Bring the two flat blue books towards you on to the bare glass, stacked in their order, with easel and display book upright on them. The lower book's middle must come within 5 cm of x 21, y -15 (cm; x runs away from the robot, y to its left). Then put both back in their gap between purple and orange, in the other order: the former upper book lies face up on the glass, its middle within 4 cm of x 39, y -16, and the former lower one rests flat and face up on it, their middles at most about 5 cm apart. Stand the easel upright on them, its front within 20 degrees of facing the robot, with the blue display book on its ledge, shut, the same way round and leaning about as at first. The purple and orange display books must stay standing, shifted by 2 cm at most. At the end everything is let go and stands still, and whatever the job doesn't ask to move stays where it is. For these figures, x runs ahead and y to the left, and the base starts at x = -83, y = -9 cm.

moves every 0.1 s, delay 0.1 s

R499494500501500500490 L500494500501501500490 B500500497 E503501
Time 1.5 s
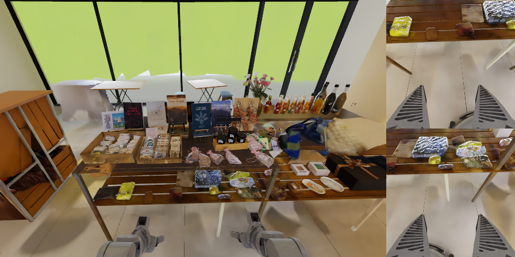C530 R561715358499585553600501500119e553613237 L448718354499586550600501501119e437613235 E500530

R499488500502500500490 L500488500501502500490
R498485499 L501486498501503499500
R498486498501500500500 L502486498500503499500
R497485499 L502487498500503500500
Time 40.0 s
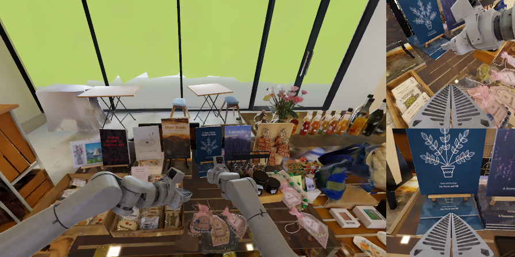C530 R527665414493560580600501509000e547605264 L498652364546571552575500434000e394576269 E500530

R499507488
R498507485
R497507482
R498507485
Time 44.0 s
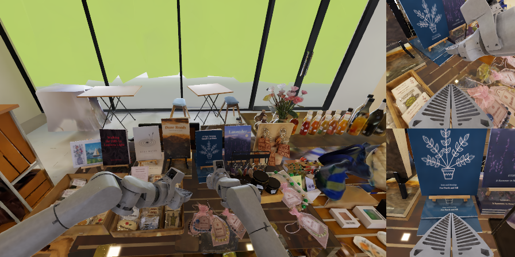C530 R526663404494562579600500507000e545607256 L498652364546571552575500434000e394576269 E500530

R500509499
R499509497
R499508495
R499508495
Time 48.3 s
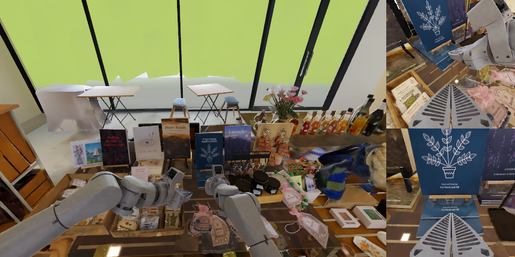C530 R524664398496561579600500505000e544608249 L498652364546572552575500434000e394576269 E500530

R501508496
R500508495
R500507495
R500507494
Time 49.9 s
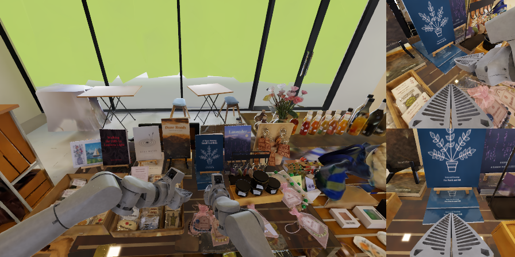C530 R522665386496560580600501504000e545609237 L498652364546571552575500434000e394576269 E500530

R497507485
R498507486
R498507487
R498503491
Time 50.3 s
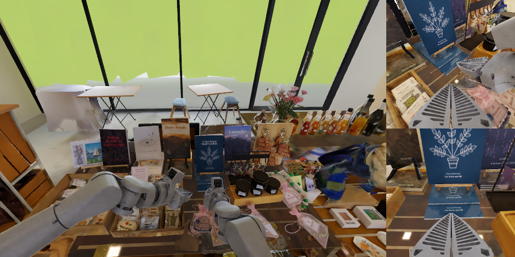C530 R522666382496561579600501504000e545609234 L498652364546571552575500434000e394576269 E500530

R498503492
R498503492
R498503491
R499503492
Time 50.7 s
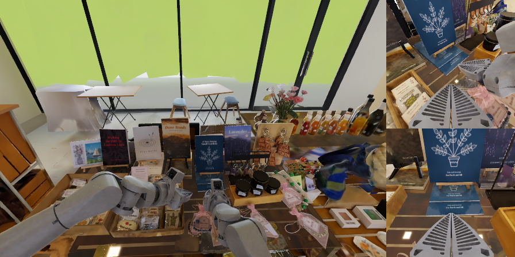C530 R521666380496561579600501504000e545609232 L498652364546571552575500434000e394576269 E500530

R499499496
R500495499
R500492501
R500490503
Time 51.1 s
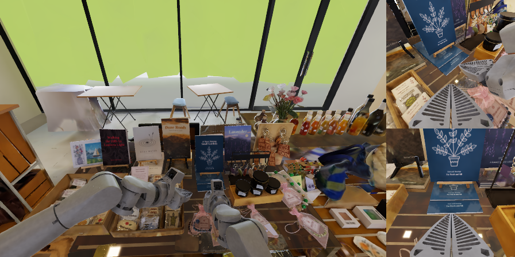C530 R521665379496562579600500505000e545608231 L498652364546572552575500434000e394576269 E500530

R500494502
R500498501
hold
hold
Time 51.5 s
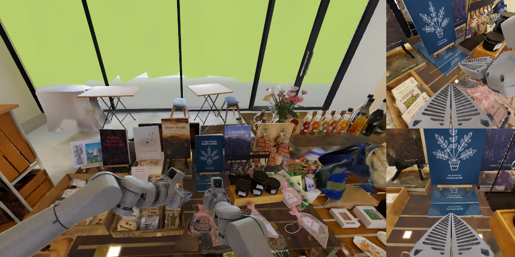C530 R521663379496561579600500505000e545608232 L498652364546572552575500434000e394576269 E500530

R502500505
R503499511
R504500514
R504500515
R503500514500501500500
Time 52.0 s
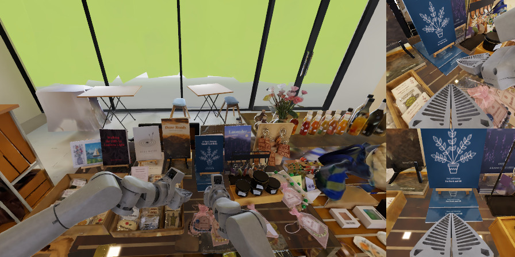C530 R522663384496561579600500505000e545609236 L498652364546572552575500434000e394576269 E500530

R503501514
R504502514
R505501515
R504501515
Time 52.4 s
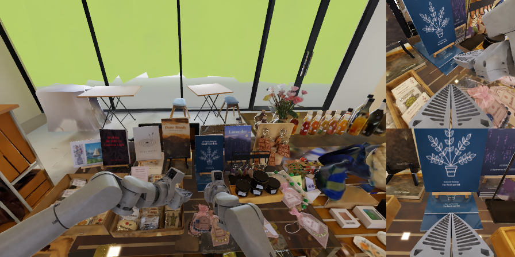C530 R523663389497562579600500504000e544609241 L498652364546571552575500434000e394576269 E500530

R503503510
R501506504
R501509499
R501510497
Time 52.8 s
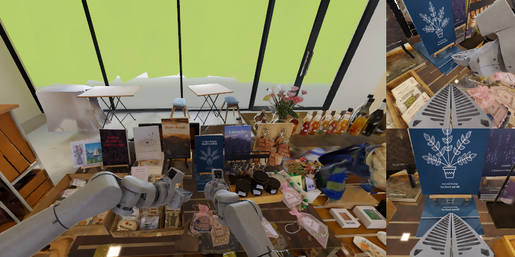C530 R524664392497561579600500504000e544609243 L498652364546572552575500434000e394576269 E500530

R500509496
R500509495
R500509494
R500508493
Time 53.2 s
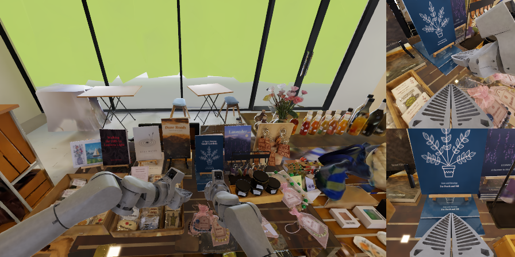C530 R524665392497560580600501503000e545609243 L498652364546571552575500434000e394576269 E500530

R499508489
R498508485
R497509482
R496509480
